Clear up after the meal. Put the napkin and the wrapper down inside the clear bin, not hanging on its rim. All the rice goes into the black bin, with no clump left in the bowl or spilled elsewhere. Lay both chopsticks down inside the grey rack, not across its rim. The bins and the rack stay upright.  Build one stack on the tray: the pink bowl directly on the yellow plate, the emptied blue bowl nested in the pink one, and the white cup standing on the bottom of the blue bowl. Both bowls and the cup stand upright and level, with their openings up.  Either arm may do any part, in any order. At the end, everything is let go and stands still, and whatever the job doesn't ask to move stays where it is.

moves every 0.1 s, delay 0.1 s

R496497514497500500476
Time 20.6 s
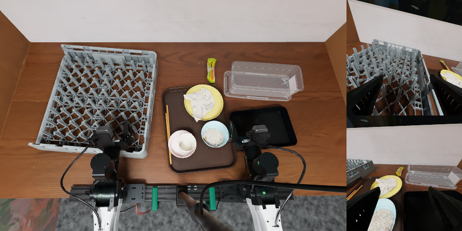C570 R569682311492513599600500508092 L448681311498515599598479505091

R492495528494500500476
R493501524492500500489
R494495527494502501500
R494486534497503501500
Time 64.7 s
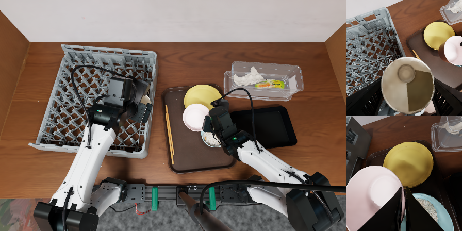C570 R541702326485574566598520499006 L472674325522585548591500458074

R504480545505486500495
R505480545506486500495
R506479546506486501495
R507484546506486501495
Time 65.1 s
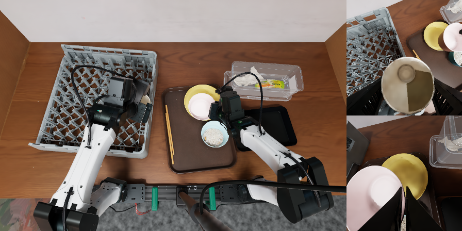C570 R547701339482574565598518506006 L472674325522585548591500458074

R507488546505486501495
R504491539505487500495
R500502529504488500495
R498509521503489501495
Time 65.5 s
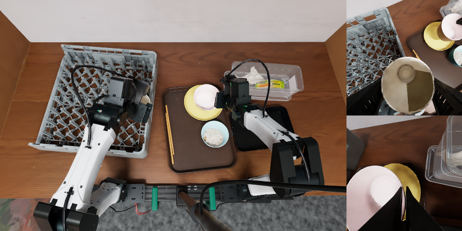C570 R553703351478574563598518513006 L472674325522585548591500458074

R498513516501491501495
R498510515502492501495
R496500515504493501495
R494497512504494502495
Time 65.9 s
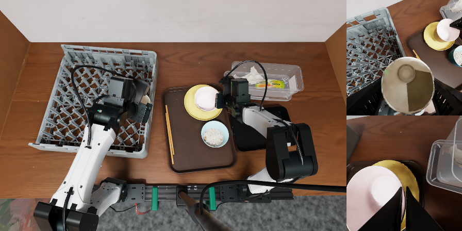C570 R554711353475576560597517518006 L472674325522585548591500458074

R493497510504495502495
R493498509504496502495
R494501506502496501495
R494503503501496501495
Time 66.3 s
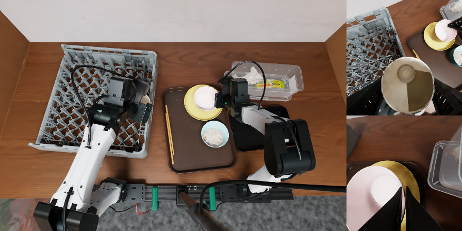C570 R554713354474575561596517520006 L472674325522585548591500458074

R495504502501497501495
R495504502501497502495
R495505500500497502495
R495503500500497502495
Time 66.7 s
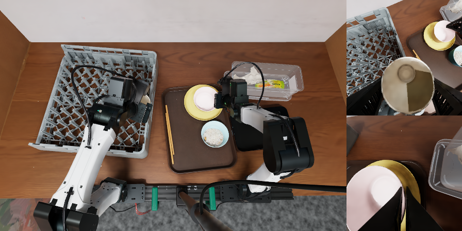C570 R553715355474575561596517521006 L472674325522585548591500458074

R496502499500497501495
R497502499
R497502499
R497502499
R496502499
R497502499
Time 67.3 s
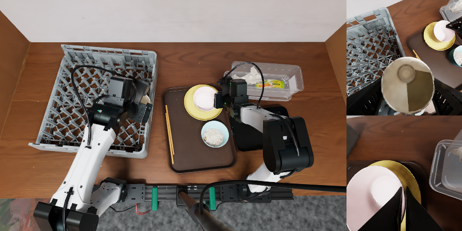C570 R553715355473574561596518521006 L472674325522585548591500458074

R498503499
R498502499
R499502499
R499502499
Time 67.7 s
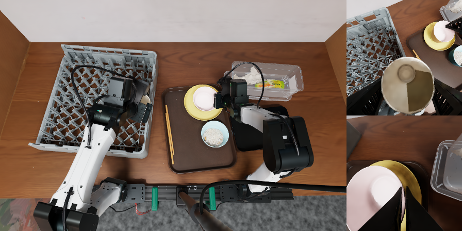C570 R553715355471574561596518523006 L472674325522585548591500458074

R500502499
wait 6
R500501499500500500529
R500501499500500500529
R500499500500500500518
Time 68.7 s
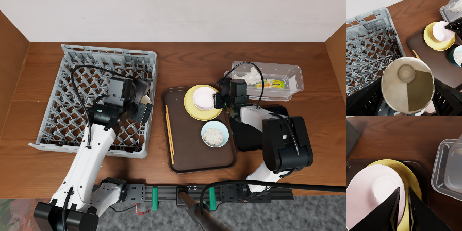C570 R553716354471575560595518523024 L472674325522585548591500458074

R500493503
R500492504
R499492504
R499470510505501501500
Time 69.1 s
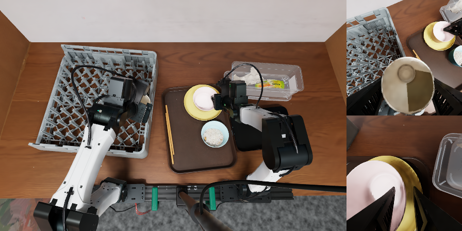C570 R553717354471576559595518523033 L472674325522585548591500458074

R498448517508501501500
R496429515511502502500
R493418510513503502500
R496439490508507502500
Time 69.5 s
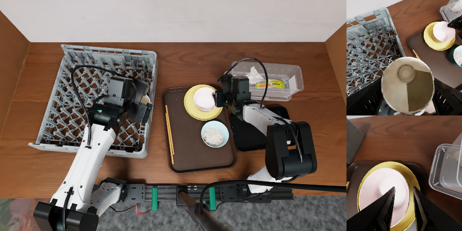C570 R552707354471575560595518524033 L472674325522585548591500458074

R499460477504511501500
R503480477501512501500
R507496469499515501500
R510501465499517501500
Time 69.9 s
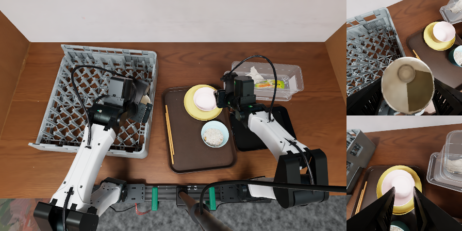C570 R551695347474572564596519519033 L472674325522585548591500458074

R510501464499518501500
R512496465500520501500
R513496464501522501500
R513495469501520501500
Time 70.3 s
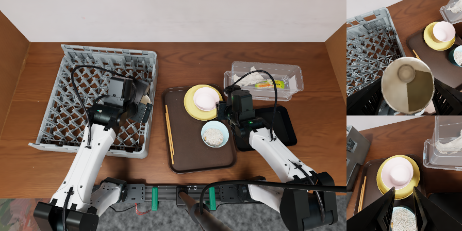C570 R553696333482574565598519505033 L472674325522585548591500458074

R514495469502522502500
R515496466502523501500
R514496469502521501500
R516496471503523501500
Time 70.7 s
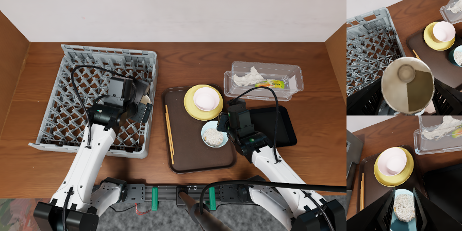C570 R555696321493575565597519489033 L472674325522585548591500458074

R517498468503524502500
R515500472503522502500
R515502479505521502500
R515507482504520501500
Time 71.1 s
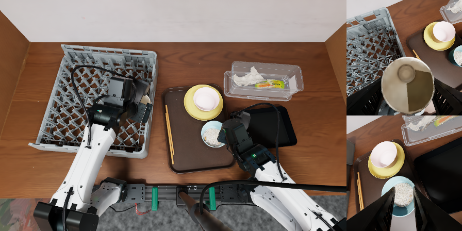C570 R557697309502576565594519473033 L472674325522585548591500458074

R515510482503518500500
R513507486504517500500
R511503493504513501500
R510503498504511500500
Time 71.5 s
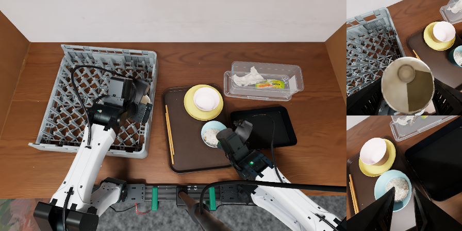C570 R559700303510577563591519463033 L472674325522585548591500458074

R508505500504508500500
R507507500503506499500
R506508501503505499500
R505507501502504498500
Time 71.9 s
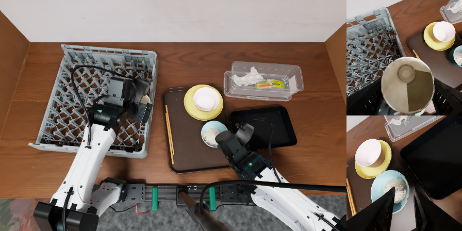C570 R560703302513576563588520457033 L472674325522585548591500458074

R505508500502504498500
R505506501502503498500
R505504501502503498500
R505501501502503498500
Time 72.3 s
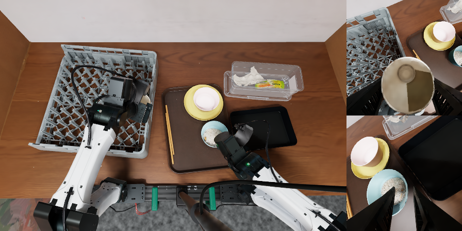C570 R561705302514577563588520456033 L472674325522585548591500458074

R504500501503503499500
R504499502503503499500
R504499502503503499500
R504498502503503499500
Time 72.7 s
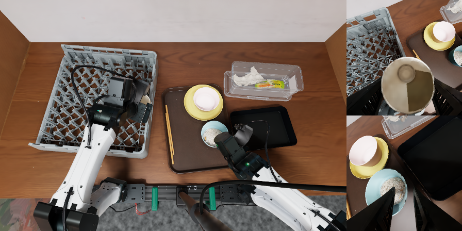C570 R561706302515576563588520456033 L472674325522585548591500458074

R504499501502502499500
R502499501
hold
hold
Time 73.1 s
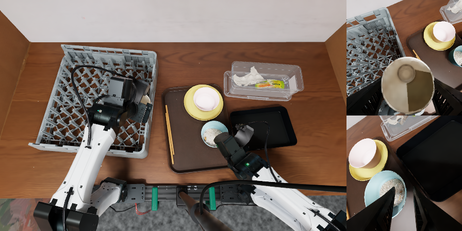C570 R562706302517575564587519454033 L472674325522585548591500458074

hold
hold
R497508500
R496514500
R497519499
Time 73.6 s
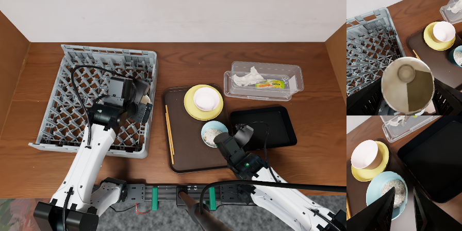C570 R561706303516574565587521455033 L472674325522585548591500458074

R499516498
R500513498
R501512499
R501512499
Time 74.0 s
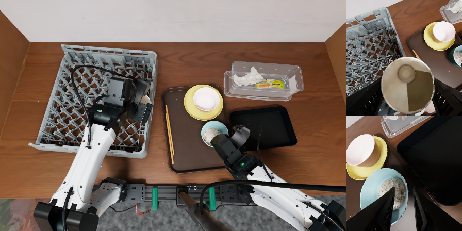C570 R560711303516574565587521455033 L472674325522585548591500458074

R502512498
R502511498
R502511498
R501509498
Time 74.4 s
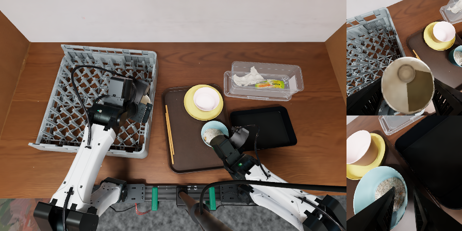C570 R560714303516574565587521455033 L472674325522585548591500458074

R501506498
R501503499
R501502499
R501502499
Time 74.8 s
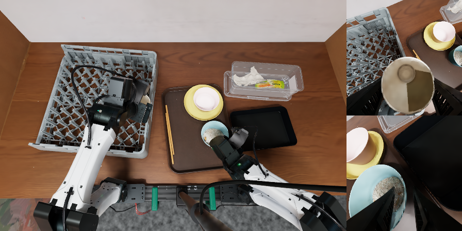C570 R560716303516575565587521455033 L472674325522585548591500458074

R501502500
hold
hold
hold
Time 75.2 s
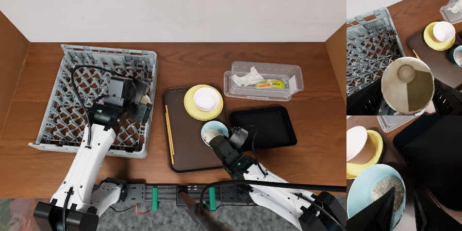C570 R560716303516575564587520455033 L472674325522585548591500458074

hold
R501502500500500500494
R501504500500501500494
R501504499500500499469
R501502499500500499472
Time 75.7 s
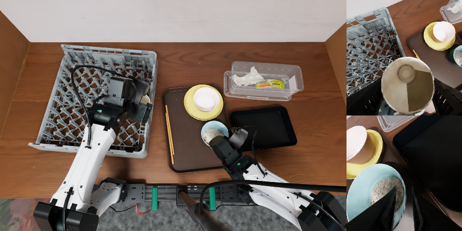C570 R560717303516575564587520455018 L472674325522585548591500458074

R501501499500500500492
R501502498499500499494
R501502498499500499494
R501501498499500499494
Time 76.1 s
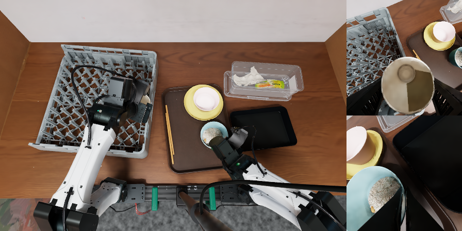C570 R560717303516574565587521454007 L472674325522585548591500458074

R496479504502500502494
R491456510505500504494
R493433515508500506494
R495417521511500507494
R509429518507497503494
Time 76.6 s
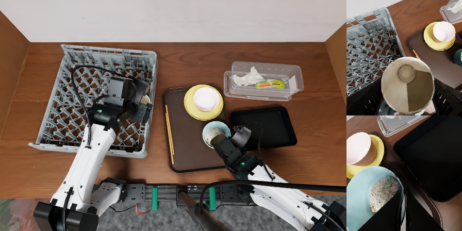C570 R562707302518575563587518453006 L472674325522585548591500458074

R522448514502494498494
R524465510498490495494
R525473510496486492494
R526475511494483491494
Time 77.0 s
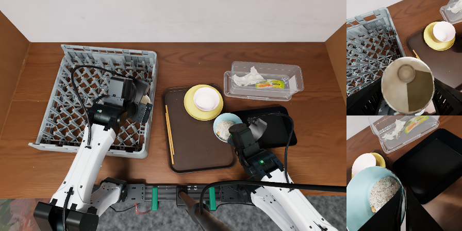C570 R572694305522575562586515451006 L472674325522585548591500458074

R525477511494482491494
R525476513494480491494
R526477514494479491494
R526477514494480491494
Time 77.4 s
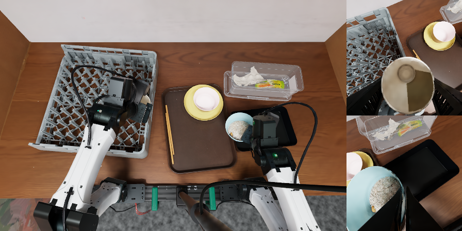C570 R585692306526580555590501457006 L472674325522585548591500458074

R527476515495479491494
R530474516495479490494
R532473517496480490494
R534473517495480490494
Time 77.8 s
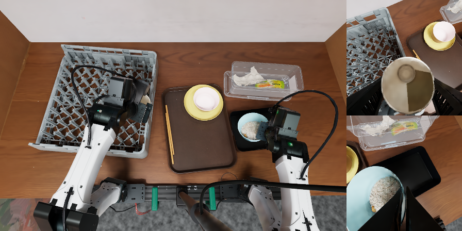C570 R597689307528583548594487468006 L472674325522585548591500458074

R535474517495480490494
R535474517496481489494
R536474517496481489494
R538474516495481489494
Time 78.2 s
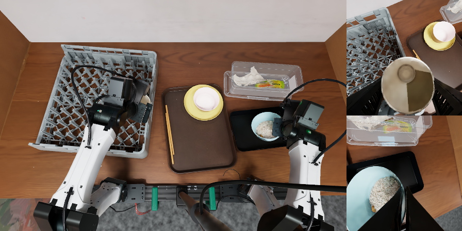C570 R610686309530586542595475482006 L472674325522585548591500458074

R538474516495482489494
R538475516494482488494
R540476516493481486494
R531479513495485489494
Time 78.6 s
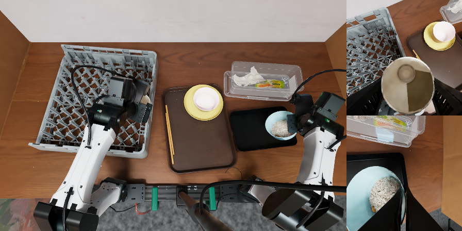C570 R623683312533587536594465498006 L472674325522585548591500458074

R522485511494485487494
R517488512493484485494
R511492513492483482494
R502495514492483481494
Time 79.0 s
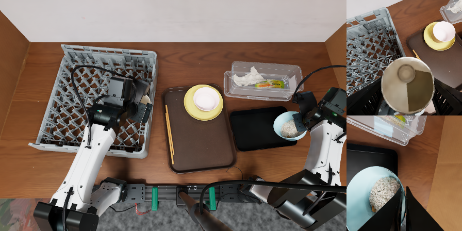C570 R630683314538587532588456515006 L472674325522585548591500458074

R496493514493483479494
R495494510492485479494
R497489509493487478494
R498486509495488477494
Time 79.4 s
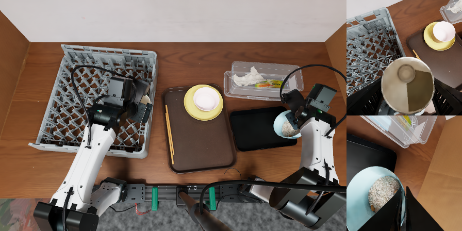C570 R628685319549581532574442533006 L472674325522585548591500458074

R496486508495489476494
R494488506495490475494
R491489504495492475494
R489489502495494474494
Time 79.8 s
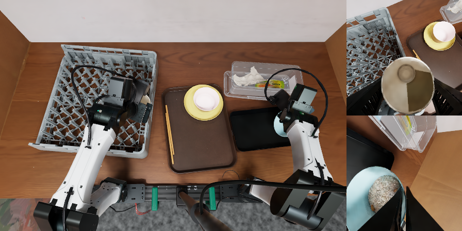C570 R625685323562570535555429545006 L472674325522585548591500458074

R487490501495496474494
R487491500496498473494
R488492498496499473494
R490494497495500475494
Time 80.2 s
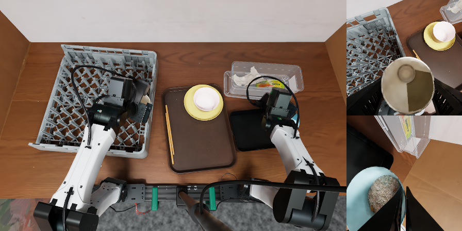C570 R619687325573557538535421551006 L472674325522585548591500458074

R494495495494502480494
R495496496494502483494
R495494498497501485494
R494494499497500486494
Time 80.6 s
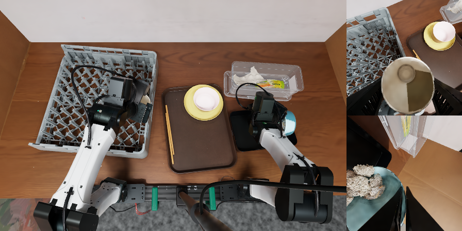C570 R615687325583540538515417553006 L472674325522585548591500458074

R494496498496500487494
R496497498496500490494
R495497499496500490494
R494497500497500490494
